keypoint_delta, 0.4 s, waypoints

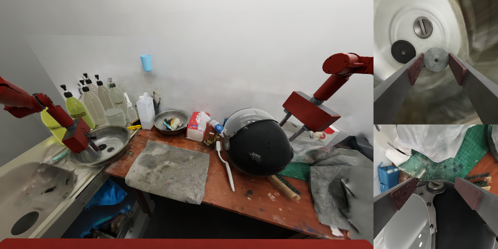R 453 384 440, -14 99 10, 19 12 -97, 69. L -452 504 423, 17 98 3, 45 -5 -89, 43. Base. Head 0 38. Camera 541, 0 61 79, 100 0 0

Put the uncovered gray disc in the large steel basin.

R500500500501500495499499504 L498505501495500509505499490 B500500500 E500499
